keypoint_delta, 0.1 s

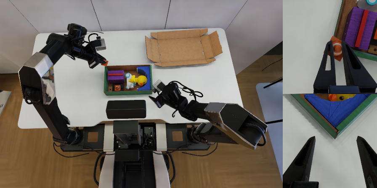R 69 754 253, -53 68 51, 69 -1 73, 62. L -188 691 403, 56 82 16, 28 0 -96, 15. Camera 820, 0 95 31, 100 0 0

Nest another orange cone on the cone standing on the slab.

R500500498502498506496498499 L510504480501497498513497470
